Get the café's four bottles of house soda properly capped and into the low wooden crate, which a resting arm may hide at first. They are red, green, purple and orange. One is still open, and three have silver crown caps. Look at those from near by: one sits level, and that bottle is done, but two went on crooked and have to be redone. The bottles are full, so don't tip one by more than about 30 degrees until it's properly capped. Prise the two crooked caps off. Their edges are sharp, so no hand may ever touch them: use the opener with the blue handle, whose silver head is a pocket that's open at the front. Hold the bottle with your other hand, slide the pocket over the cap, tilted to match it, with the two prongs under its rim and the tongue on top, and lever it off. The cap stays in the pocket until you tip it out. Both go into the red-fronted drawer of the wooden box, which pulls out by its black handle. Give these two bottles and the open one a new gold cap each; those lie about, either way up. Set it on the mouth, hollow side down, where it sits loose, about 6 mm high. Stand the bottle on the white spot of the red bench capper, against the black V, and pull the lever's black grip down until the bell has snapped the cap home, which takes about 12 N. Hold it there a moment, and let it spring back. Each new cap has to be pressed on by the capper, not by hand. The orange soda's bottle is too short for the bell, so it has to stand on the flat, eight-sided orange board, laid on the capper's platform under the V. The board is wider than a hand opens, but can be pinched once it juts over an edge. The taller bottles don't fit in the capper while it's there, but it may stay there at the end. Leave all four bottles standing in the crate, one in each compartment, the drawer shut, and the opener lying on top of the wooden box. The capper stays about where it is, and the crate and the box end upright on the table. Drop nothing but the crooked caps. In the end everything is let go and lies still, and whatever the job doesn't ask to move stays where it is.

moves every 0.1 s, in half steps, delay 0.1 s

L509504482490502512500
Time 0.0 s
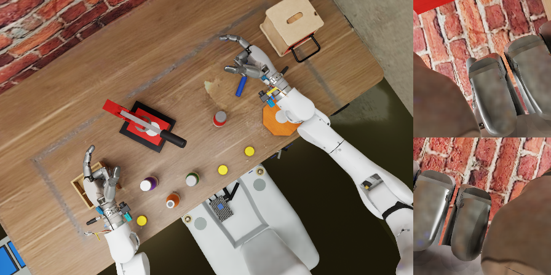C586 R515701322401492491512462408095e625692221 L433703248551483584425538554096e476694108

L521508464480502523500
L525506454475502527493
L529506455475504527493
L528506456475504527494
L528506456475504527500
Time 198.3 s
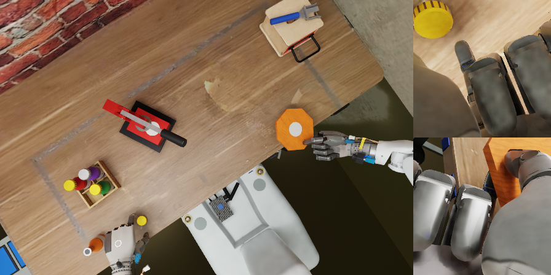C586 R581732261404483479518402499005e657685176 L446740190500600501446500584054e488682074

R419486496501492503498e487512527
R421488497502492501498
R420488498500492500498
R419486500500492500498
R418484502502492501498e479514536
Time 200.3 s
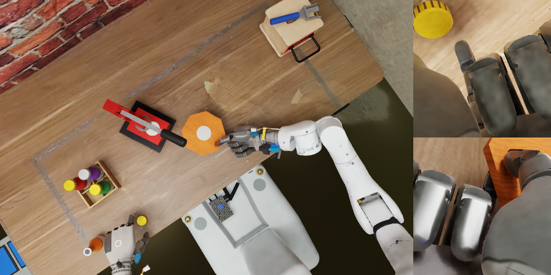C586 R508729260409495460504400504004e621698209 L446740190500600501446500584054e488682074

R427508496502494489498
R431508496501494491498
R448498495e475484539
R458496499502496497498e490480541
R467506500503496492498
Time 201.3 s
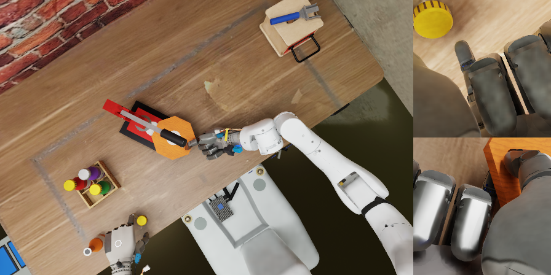C586 R485732257411504455493400504004e609693225 L446740190500600501446500584054e488682074

R486502503
R483498501501498498498
R483500501e493488519
R490500501e498488518
R498498503
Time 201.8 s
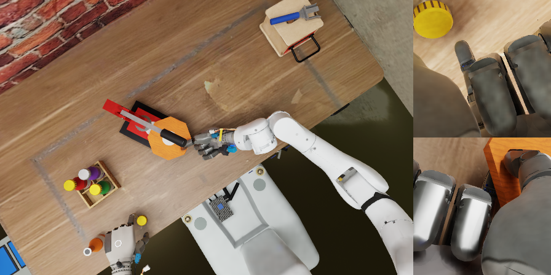C586 R482733257411506454491400504004e607690228 L446740190500600501446500584054e488682074

R500498504
R498496503
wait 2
R494500506499502497498
R488502507
R487500506
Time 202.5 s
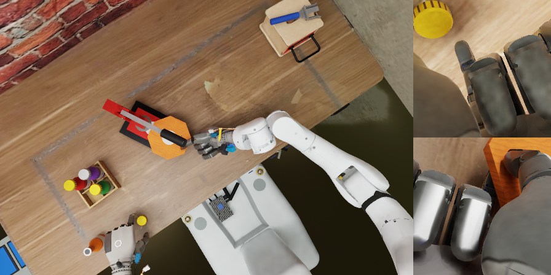C586 R481733257411507454490401504004e607690230 L446740190500600501446500584054e488682074

R488500507
R487500509
R488500507
R488500507e497490512
R486500507e496490514
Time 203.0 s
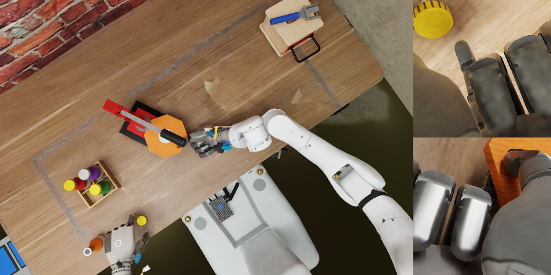C586 R478733259411507455490401504004e604689231 L446740190500600501446500584054e488682074

R490500508
R490500508
R487500509
R488500507
R488500507
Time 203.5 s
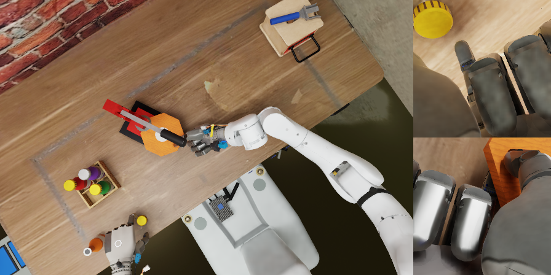C586 R476733260411507454490401504004e602687233 L446740190500600501446500584054e488682074

R487500509
R488500507
R488500507
R487502509
R488502507
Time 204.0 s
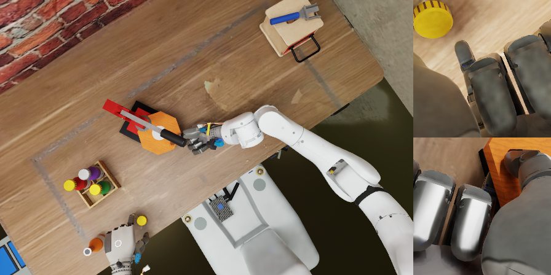C586 R473733261411507454490401504004e599686234 L446740190500600501446500584054e488682074

R488500507
R487502509
R488502507
R490502508
R488504507
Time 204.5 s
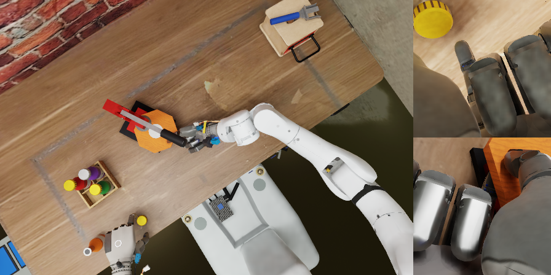C586 R470733263411507454490401504004e596685235 L446740190500600501446500584054e488682074

R494504506
R498504503
R502504501
R502504501
R502504501
R502504501
R502504501
R502504501
R502504501 L502512516
L502524530
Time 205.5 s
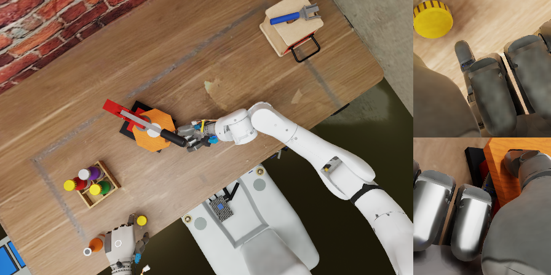C586 R469733264411507454490401504004e595684236 L446740190500600501446499584054e488682074

L504536524
L505538510
L503526499498500499460
L503512499498500499460
L500504500500500500472
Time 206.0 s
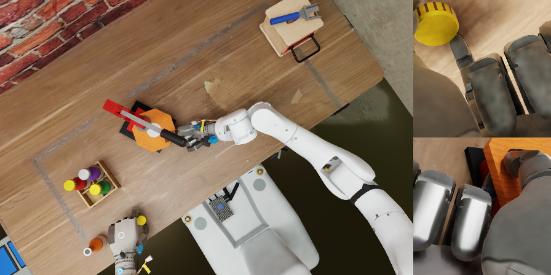C586 R469733264411507454490401504004e595684236 L446746194500600501446499584031e487684078

L501504498500500500472
L501504498498500499472
L500486496
L501468498
L497456501
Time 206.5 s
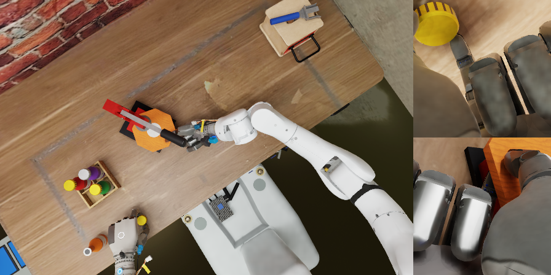C586 R469733264411507454490401504004e595684236 L447745194501600500446500584031e487684078

L498456499
L498474496
L497490498
hold
hold
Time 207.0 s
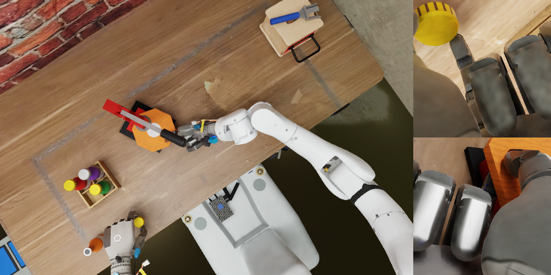C586 R469733264411507454490401504004e595684236 L446738194500600500446500584031e486683077

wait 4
R500504500500502500525 L483484482
R500504500500502500525 L465466466
R501502498500500500516 L452462460
R508494488 L449462458
R517492480 L450462456
R521492478 L451464459
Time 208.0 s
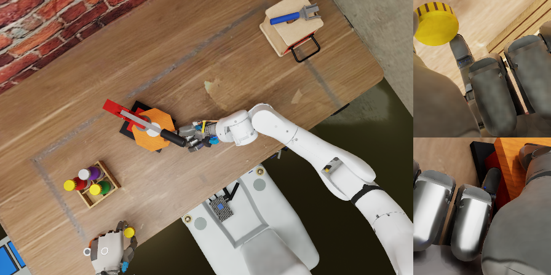C586 R471735263411508455489401503024e596685235 L439730187501600501447500585031e484678073

R523492479 L451464459
R523492479 L452462457
R520492480 L452464460
R511492486 L469478475
R504490493 L475484479
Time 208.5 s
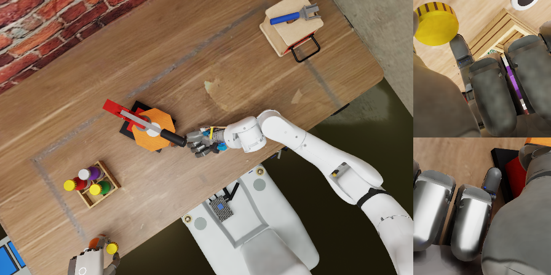C586 R476735259411508455489401503024e602688232 L429721178500600500446500584031e481673071

R499488497 L480484480
R497488498 L475482479
R496490500 L480486483
R496490500 L485490486
R497492501 L489492488
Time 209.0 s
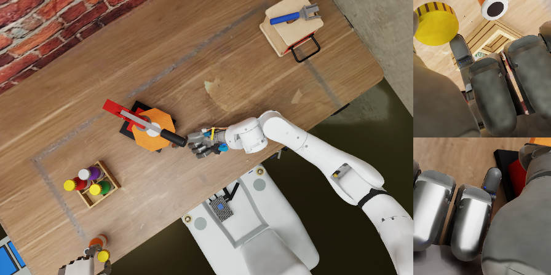C586 R477735258411508455489401503024e603688231 L424717173500600500446500584031e480671070

R497492501 L489492491
R497492501 L489492491
R498494499 L489492491
R498494499 L491494492
R498494499 L494498494
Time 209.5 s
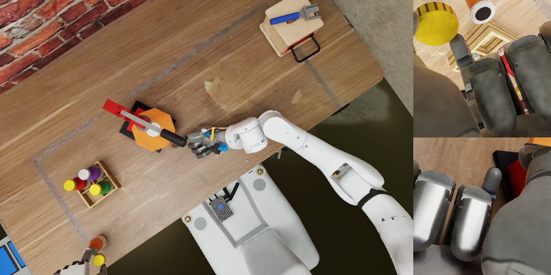C586 R477735258411508455490401504024e603688231 L422715171500600500446500584031e479670070

R498494499 L498500496
R498494499
hold
hold
hold
hold
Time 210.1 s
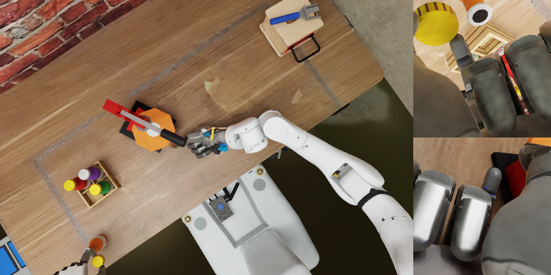C586 R476734258411507455490401504024e603688231 L421715171500600500446500584031e479669070

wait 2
L482500510
L468498517
L474498519
L480500516
L480500516
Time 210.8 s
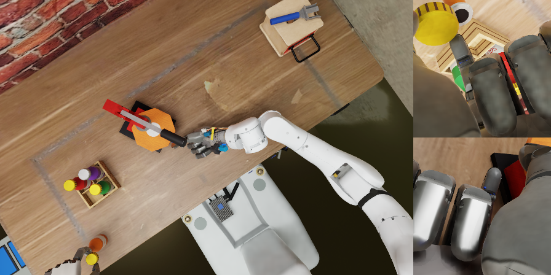C586 R476734258411507455490401504024e603688231 L417714173500600500446500584031e475668072

L479498515
L482500512
L488500511
L492504509
L492508509
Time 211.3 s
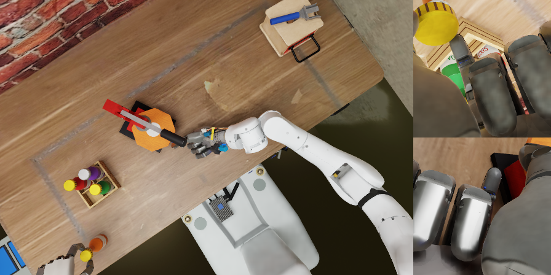C586 R476734258411507455490401504024e603688231 L412714176500600500446500584031e471667075

L494512506
L498512503
L501506503
hold
hold
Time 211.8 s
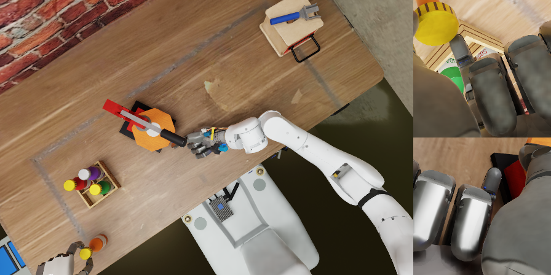C586 R476734258411507455490401504024e603688231 L411716176500600500446500584031e470667076

hold
L501504503
L501506503
L502508501
L502508501
L500508500
L500506500
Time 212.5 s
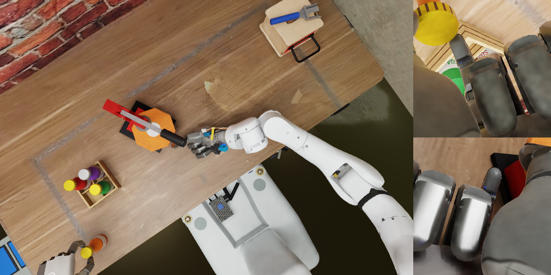C586 R476734258411507455490401504024e604688231 L412718177500600500446500584031e470667076

L500504500
hold
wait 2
R518488505507498514500 L502502501500500500521
R537474509515496529500 L500500500500500500521
R557480515520496532500 L500500500500500500518
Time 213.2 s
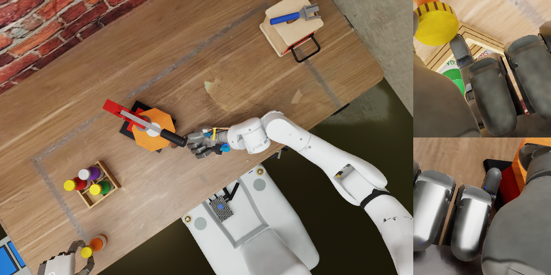C586 R477730258411501454498400500024e608689230 L412718177500600500446500584037e470668076

R560484510521496530500
R556482505524498530500 L501476498
R552480500525500528500 L502452497
R547480494527502525506 L501444479509494494500
R543478492530502524506 L502452461516488486500
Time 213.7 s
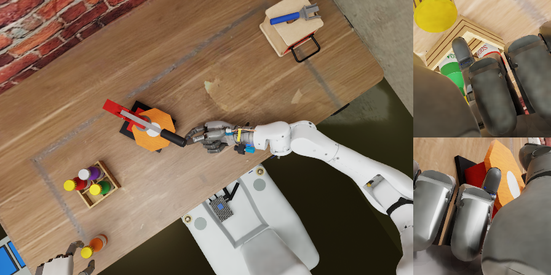C586 R488722261414486451527406480025e628689224 L412713176502600502446500584045e471667076

R539476487530502524506 L497480457517484480510
R538476486531504522500 L490498467521484478510
R534476484532506521505 L488510474522482476510
R530474483532506521500 L488514474521482475506
R528474482532506521500 L489514476521482475508
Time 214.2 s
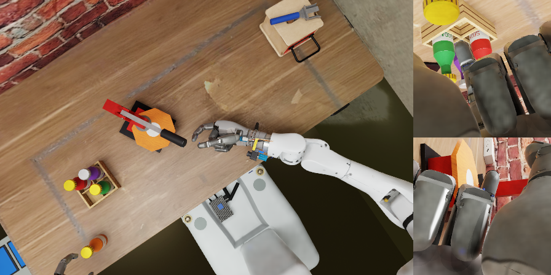C586 R497713259416482449544423453034e639689214 L412709169519596521435496576058e477671072

R527472484532506521500 L491516477522484474506
R525474487531508518505 L490518479523484475505
R522474488532510516505 L490520479523482475500
R518472490534514514505 L491522477522482474500
R515472491534516514500 L491524477521484475500
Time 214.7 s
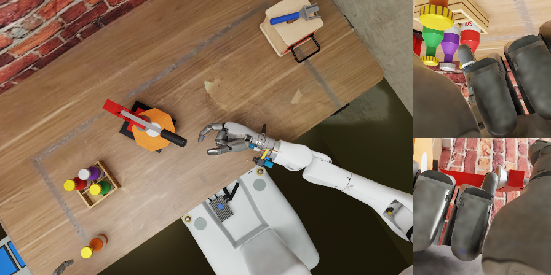C586 R503703257415483450551450430039e642691206 L410712164534583544424497565065e481675073

R511470490532516513500 L494516487511490486500
R507470493531518511500 L498510496503496495500
R503466495532520509500
R500466496531522508500
R497466498529524507500
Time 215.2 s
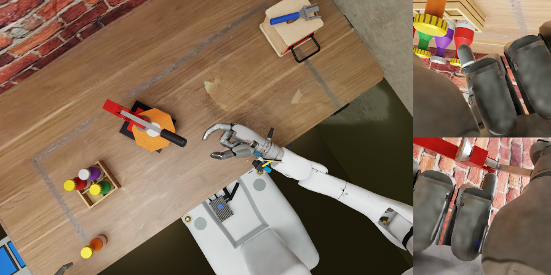C586 R505694256409488460541479411040e640695200 L409715162538577552420500560065e483678074

R494468498527526506500
R490464501528528504500
R487462501527530503500
R486458500525530502500
R486458500523530498500
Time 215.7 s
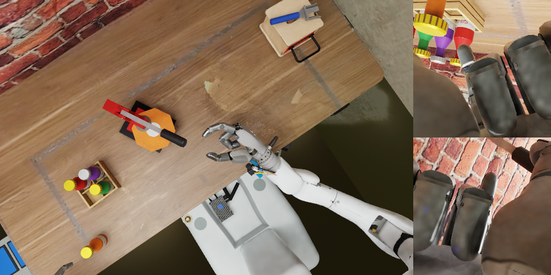C586 R503685257402492482518504402040e635698193 L409715162538577552420500560065e483678074

R482454498518532490500
R479452496511534486500
R478450490501530479500
R479454489492526476500
R483458486484520473500
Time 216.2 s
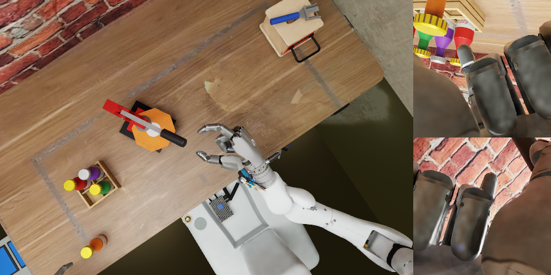C586 R499675258401508510491514401040e629701184 L409715162538576552420500560065e483678074

R484464485479516474500e448510452
R491472487487508487500e460508470
R490474489488508490500
R487484494485510483500
R485470490485508486500
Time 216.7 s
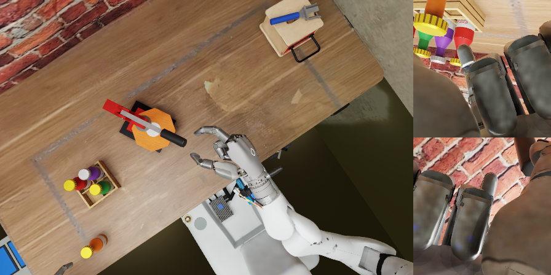C586 R496671256406529519481503402040e620703176 L409715162538576552420500560065e483678074

R488472492494502494500
R488476492494502494500
R491484496490506489500
R485472493490506489500
R484468492490506489500
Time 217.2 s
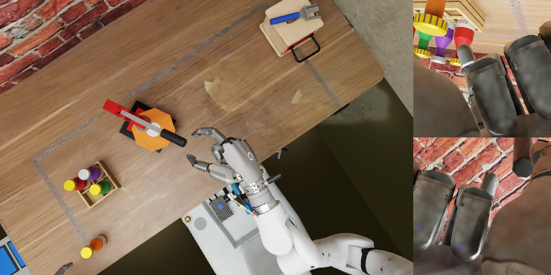C586 R495668255412542521475496403040e607704180 L409715162538576552420500560065e483678074

R487472494496502495500e440496516
R489476495e473496490
R497500498
R500506500
hold
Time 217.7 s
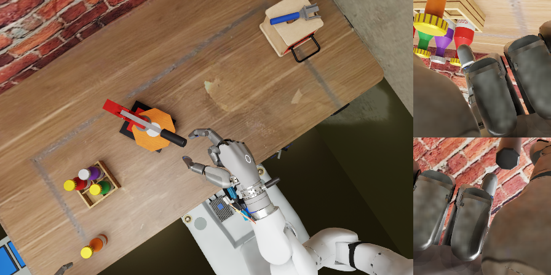C586 R493664254413545521473494404040e598704183 L409715162538576552420500560065e482678074

hold
L493528507
L486556515
L489560514
L491558518
L489564521
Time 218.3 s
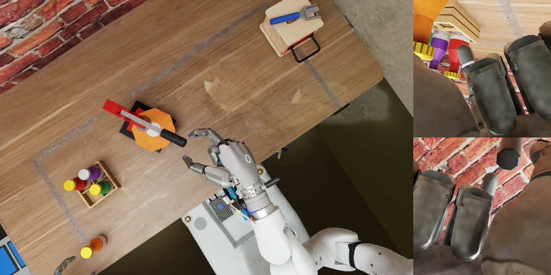C586 R493664254413545521473494404040e598704183 L407724164538577552420499560065e480681079

L493556519
L503542528501500498496
L516534539
L515522529
L518510528500500500495
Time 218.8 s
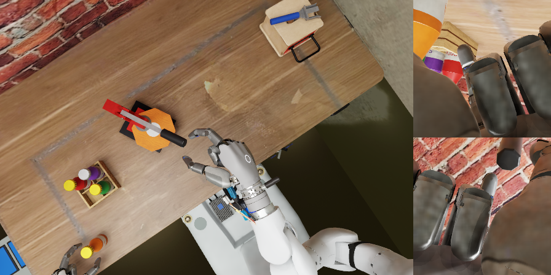C586 R493664254413545521473494404040e598704183 L407735170538577552420500560064e477685087

L521502530500500500495
L527504529
L516504515500502500491
L507504504500500500495
L503502499500500500491
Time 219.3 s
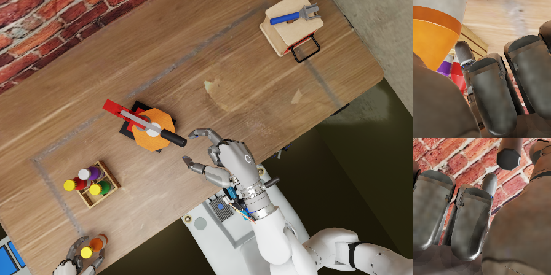C586 R493664254413545521473494404040e598704183 L410736176539576552420499560052e480687087

L503502499498500499495
L503502499498500499491
L503502499500500500491
L501502498500500500491
L501502498500500500491
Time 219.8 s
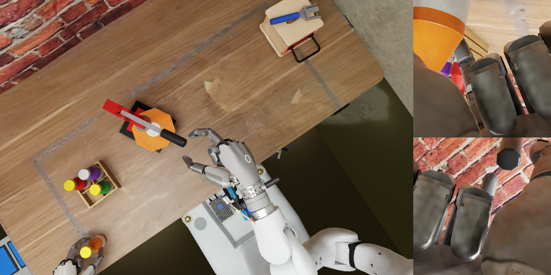C586 R493664254413545521473494404040e598704183 L411736176539576552420499560040e481687087

L501504498498500499495
L501504498498500499495
L501496498500500500495
L501490498500500500505
L501472498
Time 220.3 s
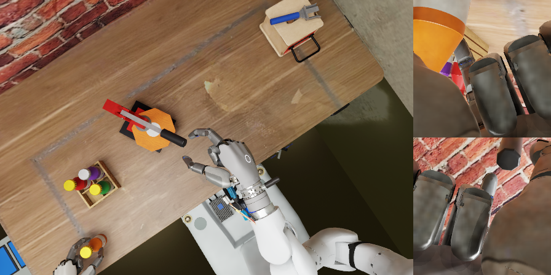C586 R493664254413545521473494404040e598704183 L411736176539576552420500560040e481687087

L498456499
L498468499
L499486497
hold
hold
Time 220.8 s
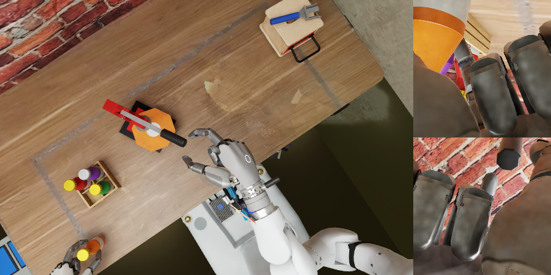C586 R493664254413545521473494404040e598704183 L411731176539576552420500560040e482686084

hold
hold
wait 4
L505498508500500500490
L510496514
L524492530
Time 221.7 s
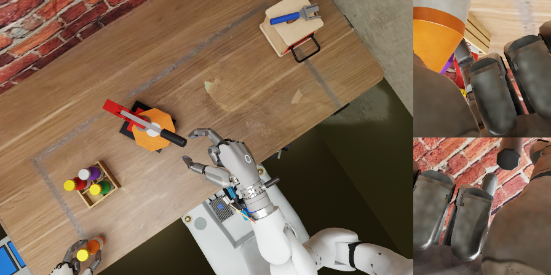C586 R493664254413545521473494404040e598704183 L411730177539576552420500560040e483686084

L535488542499498502490
L546484554
L550480559
L543482551
L543482551500500500490
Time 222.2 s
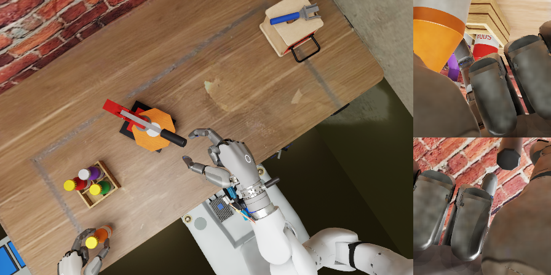C586 R493664254413545521473494404040e598704183 L419727187537577552419499559040e489690083

L548484555
L550482556
L550482556501500498490
L549482557
L549482557502500501490e513508506
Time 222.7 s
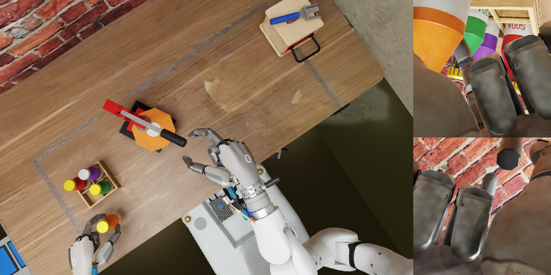C586 R493664254413545521473494404040e598704183 L429723199537577553418501557040e495693084

L546480558e509508508
L550482559500500500490
L550482556
L549478560
L548480562502500501490
